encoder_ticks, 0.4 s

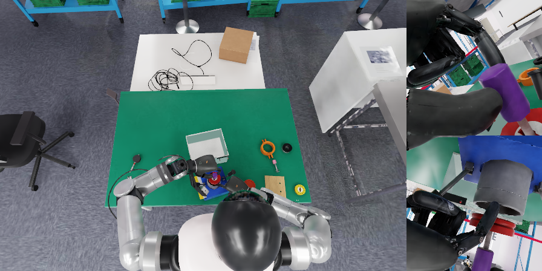R joints -21 -32 67 -100 64 -5 -1, 260 -48 122, 29 45 -84, 49 69 54, 75, tips 36 108 137, 47 163 149, 30 99 79, 7 105 80, -18 110 73. L joints -56 23 -72 -94 -54 -11 -25, 314 7 226, 10 -29 -95, -33 89 -31, 21, tips 74 -130 89, 90 -129 135, 48 -91 76, 27 -99 79, 11 -103 74. Camera 51 53 1287, 42 0 -91, -4 -100 -2
1812,1679,2809,909,2775,1987,2041,75,36,108,137,47,163,149,30,99,79,7,105,80,-18,110,73,1410,2307,1233,983,1433,1918,1761,21,74,-130,89,90,-129,135,48,-91,76,27,-99,79,11,-103,74

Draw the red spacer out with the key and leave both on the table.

1808,1656,2795,836,2751,2044,2062,80,36,109,137,47,163,149,30,99,79,7,105,80,-18,110,73,1411,2310,1233,980,1433,1916,1759,0,74,-130,89,90,-128,135,48,-91,76,27,-99,79,11,-103,74
